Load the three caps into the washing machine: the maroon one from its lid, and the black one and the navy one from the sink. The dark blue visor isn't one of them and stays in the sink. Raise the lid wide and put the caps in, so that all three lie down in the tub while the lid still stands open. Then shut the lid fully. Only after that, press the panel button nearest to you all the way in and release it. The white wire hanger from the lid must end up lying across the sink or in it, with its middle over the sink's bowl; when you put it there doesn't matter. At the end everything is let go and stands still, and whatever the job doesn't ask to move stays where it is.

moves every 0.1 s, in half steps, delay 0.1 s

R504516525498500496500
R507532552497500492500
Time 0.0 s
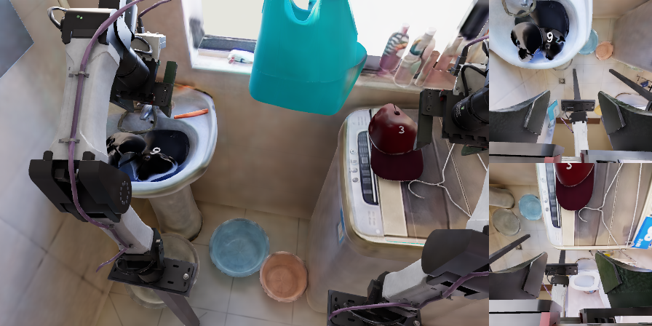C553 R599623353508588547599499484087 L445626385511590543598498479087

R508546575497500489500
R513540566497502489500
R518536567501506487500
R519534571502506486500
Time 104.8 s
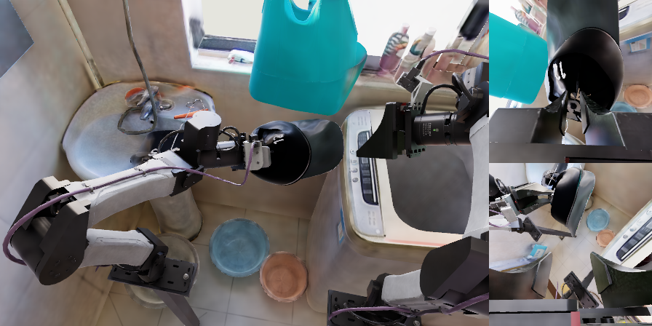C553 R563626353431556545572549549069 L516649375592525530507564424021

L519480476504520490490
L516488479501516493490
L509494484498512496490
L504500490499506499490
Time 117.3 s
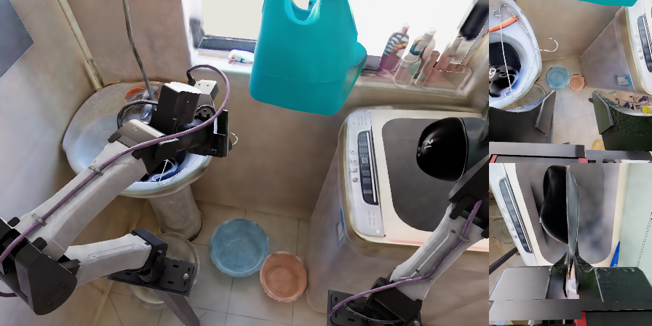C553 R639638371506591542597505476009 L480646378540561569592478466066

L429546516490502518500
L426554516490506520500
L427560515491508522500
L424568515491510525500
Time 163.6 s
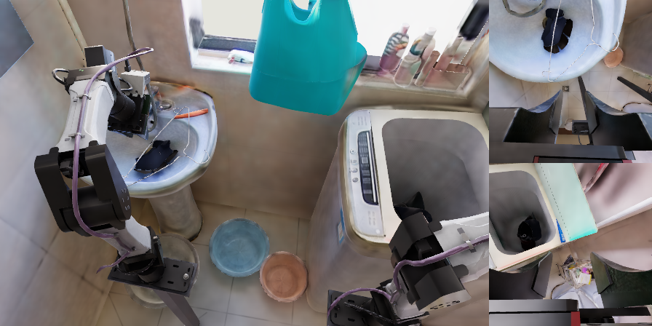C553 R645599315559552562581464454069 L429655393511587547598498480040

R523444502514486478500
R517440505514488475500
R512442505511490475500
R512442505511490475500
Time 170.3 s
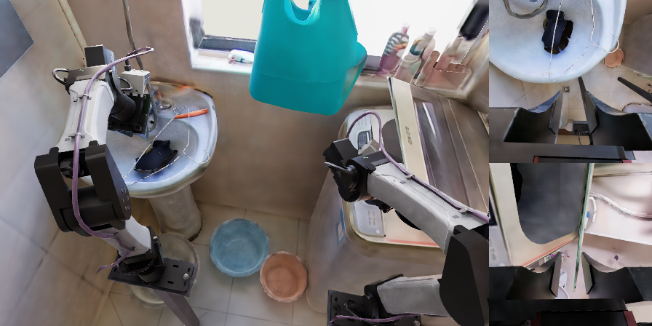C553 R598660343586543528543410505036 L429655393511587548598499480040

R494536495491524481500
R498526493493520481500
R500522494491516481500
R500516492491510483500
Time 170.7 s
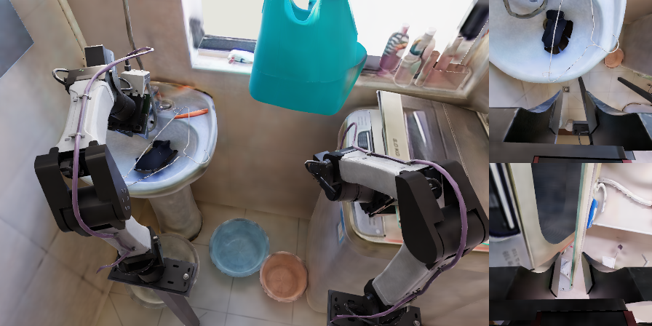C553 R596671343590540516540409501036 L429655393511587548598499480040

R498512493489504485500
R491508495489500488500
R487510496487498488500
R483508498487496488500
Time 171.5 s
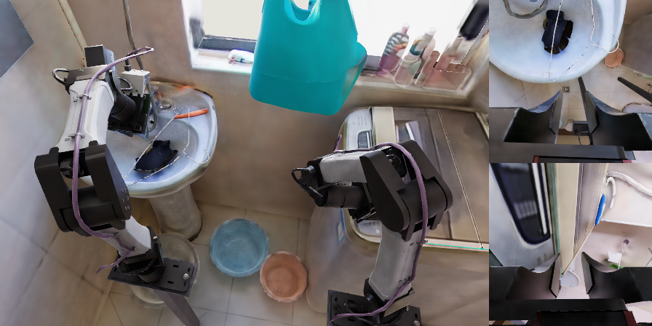C553 R592680345591539514539408497036 L429655393511587548598499480040

R463478496481498488500
R469468513483500501492
R475460531485502513492
R478454545487504526488
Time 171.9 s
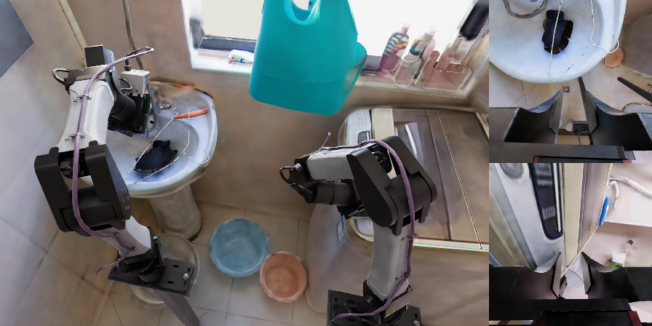C553 R585680350589543515545411494029 L429655393511587548598499480040

R481452551487502532493
R485460549489502536489
R485470549489498539492
R485484546491496540491
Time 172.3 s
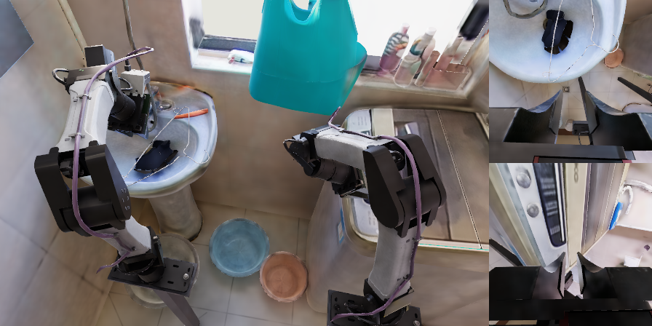C553 R581676360579560513562422489015 L429655393511587548598499480040

R487492545492494541495
R487498545495492544495
R488502546498492544500
R490496532499492531500
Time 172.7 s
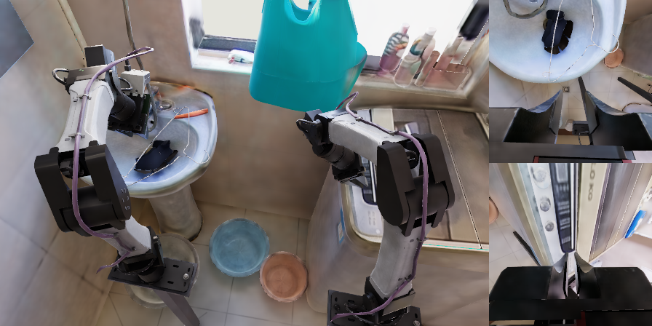C553 R580678367563577513578438488008 L429655393511587548598499480040

R490498529500492530500
R489498527501490528500
R492496530501492528500
R494488524502492521500
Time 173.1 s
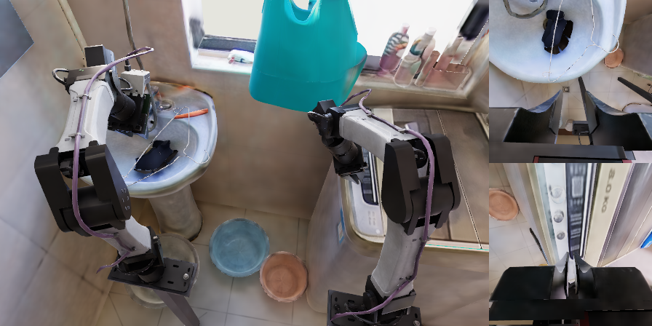C553 R579681371550585514587451488008 L429655393511587548598499480040

R494486522504492517492
R494488519502492515492
R497488519502494515500
R498488520502496515500
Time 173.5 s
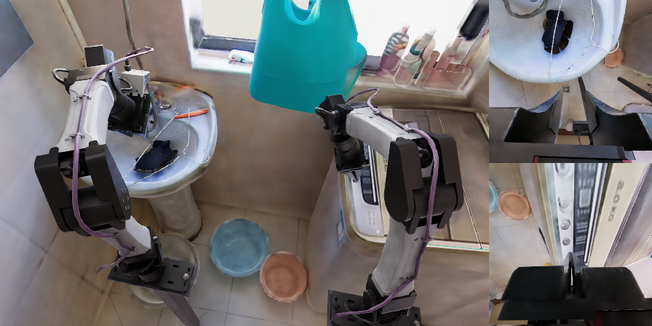C553 R579682374542589516591460488000 L429655393511587548598499480040

R497488521502496515500
R495490520502494515500
R496490513500494508500
R497490506499494504500
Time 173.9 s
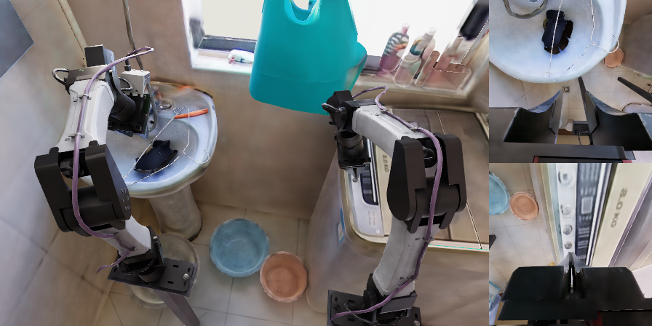C553 R578682376535592518594467487000 L429655393511587548598499480040

R497488503499494501500
R499488501
R500488500
R501488501
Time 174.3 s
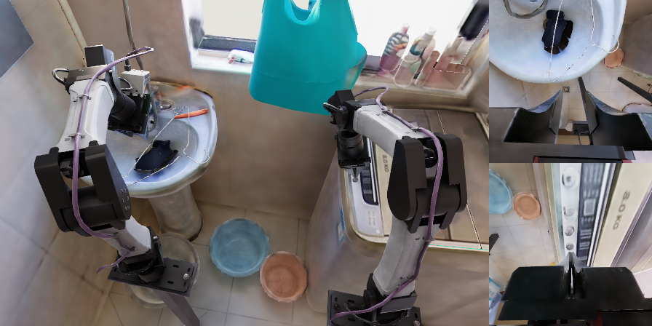C553 R578682377533592519594468488000 L429655393511587548598499480040

R501490499
R501494496
R501498493
R501498493
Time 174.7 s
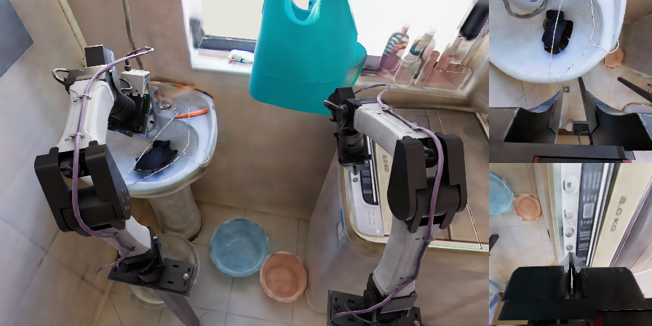C553 R578681378533592520594468489000 L429655393511587548598499480040

R501498493
R501498493
R501498493
R501498496
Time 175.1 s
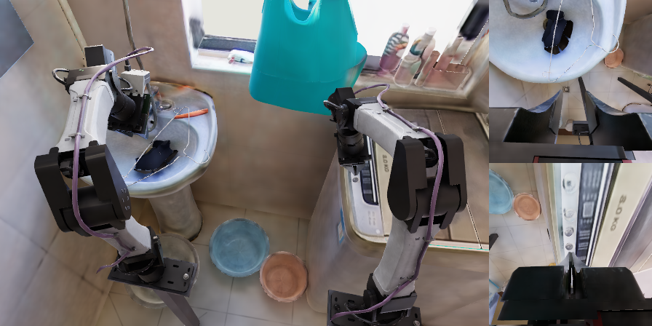C553 R578681377533592519594468489000 L429655393511587548598499480040

hold
hold
hold
hold
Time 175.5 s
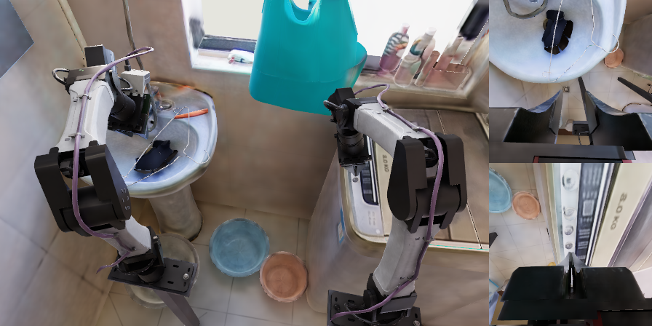C553 R578681377534592519594468489000 L429655393511587548598499480040

R503510500
R506520497
R506522497
R507528498
R507530501
R506528503
R504530504
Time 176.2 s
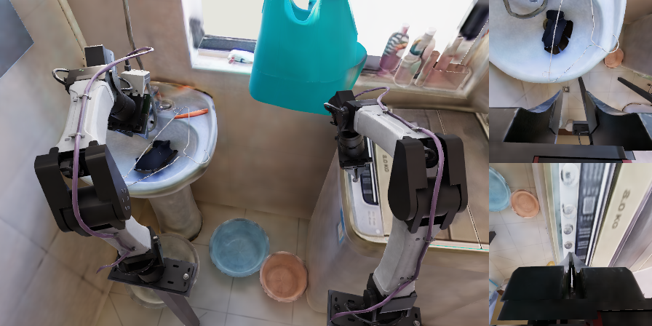C553 R579683375534593517594468490000 L429655393511587548598499480040

R506532505
R505528507
R506530505
R504534504
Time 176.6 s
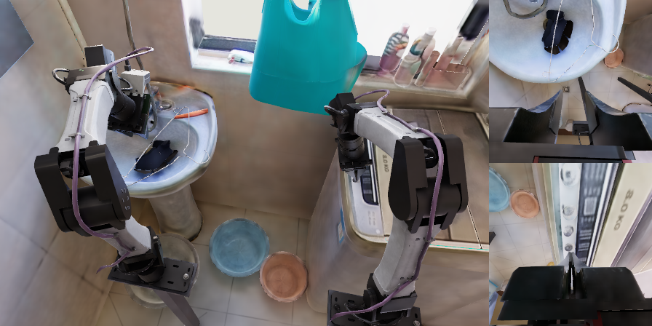C553 R579684376534592518594468489000 L429655393511587548598499480040

R506534503
R503530503
R503524506
R502524504
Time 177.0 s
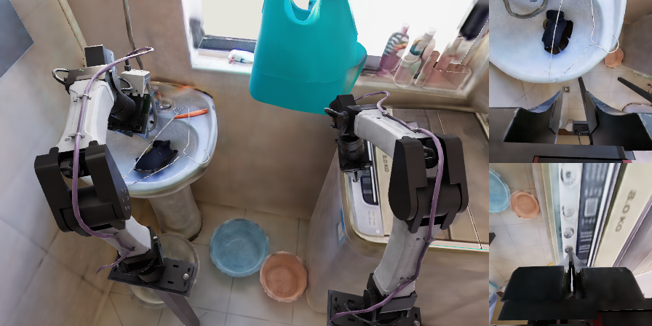C553 R579685376534592518594468489000 L429655393511587548598499480040

R503524503
R503524503
R501520501
R501518501
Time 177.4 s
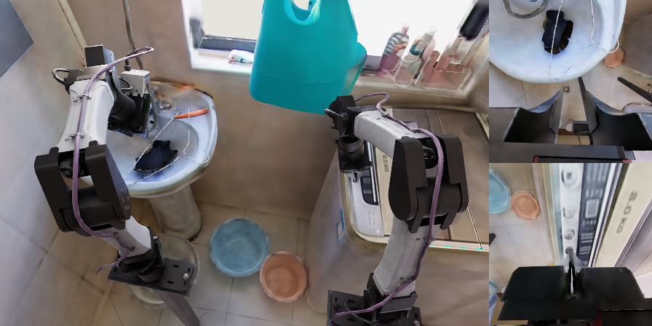C553 R580686376534592519594468489000 L429655393511587548598499480040

R501516501
R501514501
R501514501
R501514501
R501514501
R501514501
R501514501
R501514501
R501514501
R501514501
R496486502
R490458502
R485432492505502507514
R482408481511502512509
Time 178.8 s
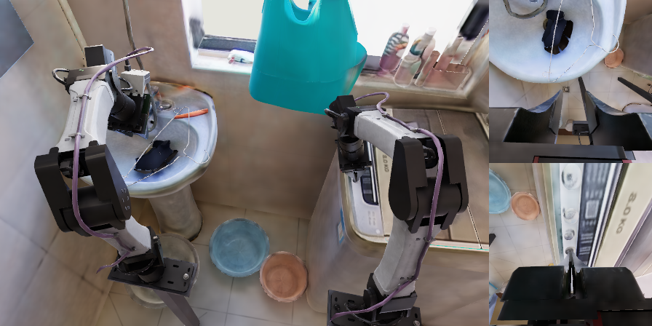C553 R579684377533592520594468489001 L429655393511587548598499480040

R478396456517502520520
R476388440524502527512
R477396428526502531523
R478410420521504533514
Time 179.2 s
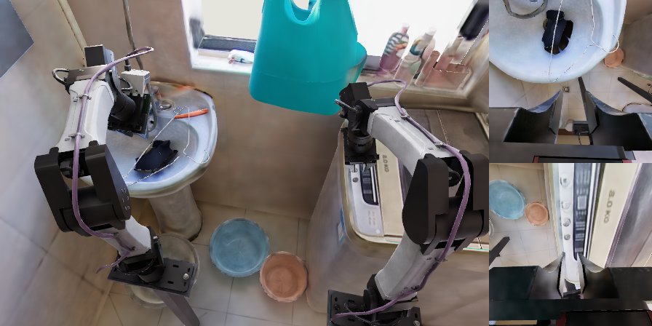C553 R577668372523591535597480486027 L429655393511587548598499480040

R475420423520504534522
R472422426520502537514
R476448443510502528509
R478472461502502518500
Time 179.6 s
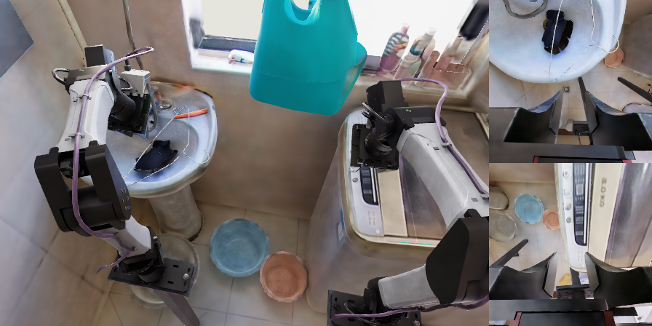C553 R576655363511587548599497484049 L429655393511587548598499480040

R480496477495500512500
R485502481492502509500
R486500482493502507500
R488500484495502506500
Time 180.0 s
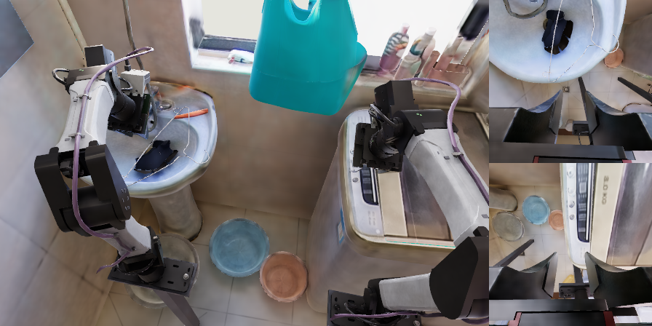C553 R575655362509588547599499484049 L429655393511587548598499480040

R491498486496502504500
R494496492
R496494496
R497494500
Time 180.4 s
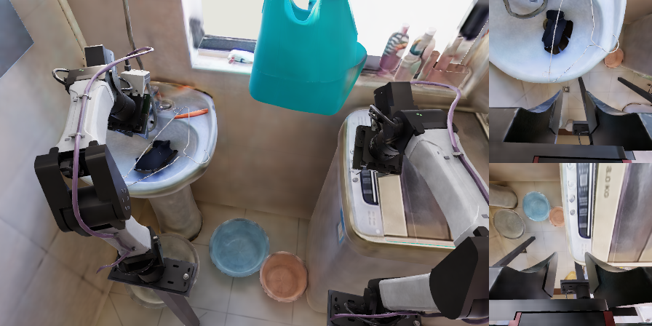C553 R574656360508589544598500482049 L429655393511587548598499480040

R499492501
R499492504
R499492504
R499492504
R499492504
R499492504
R500494503
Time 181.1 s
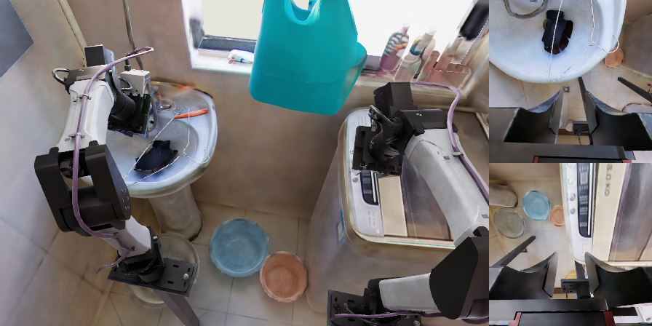C553 R574656360508589544598501482049 L429655393511587548598499480040

R500496503
hold
hold
hold
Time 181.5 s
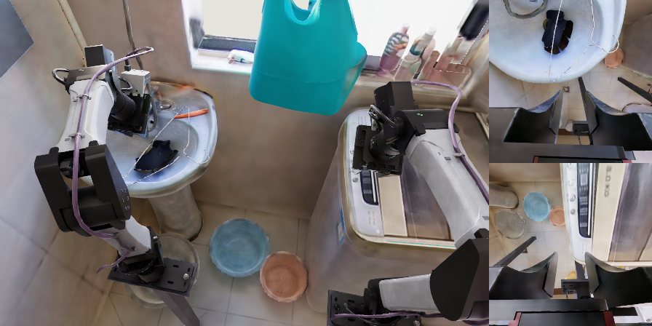C553 R574655360507589545598501482049 L429655393511587548598499480040

hold
hold
hold
hold
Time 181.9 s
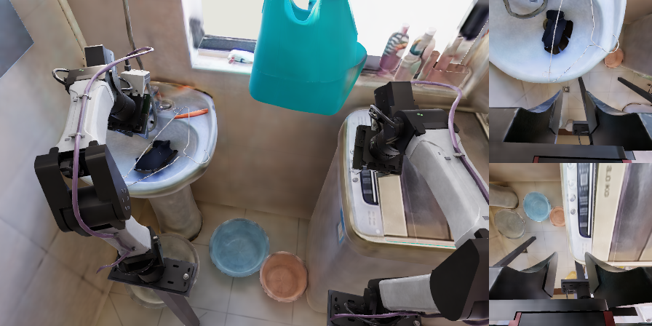C553 R574655360507589545598501482049 L429655393511587548598499480040

hold
hold
hold
hold
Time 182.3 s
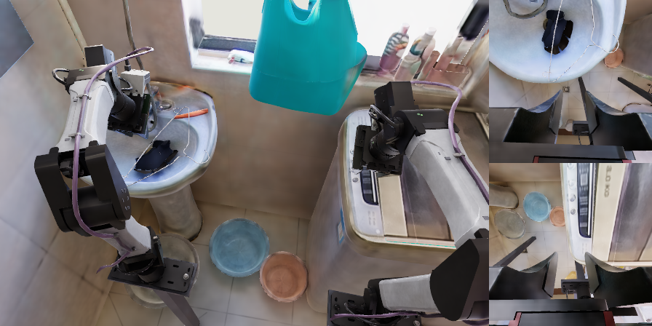C553 R574655360507589545598501482049 L429655393511587548598499480040

hold
hold
hold
hold
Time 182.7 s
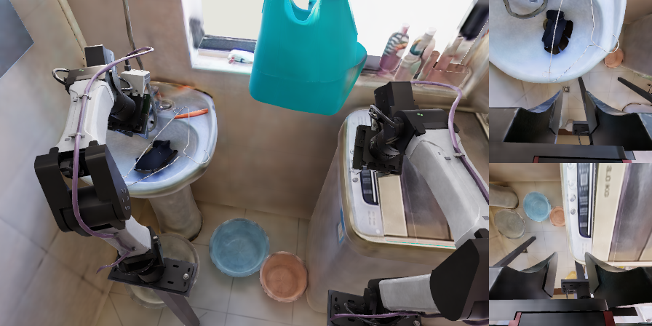C553 R574655360507589545598501482049 L429655393511587548598499480040

done
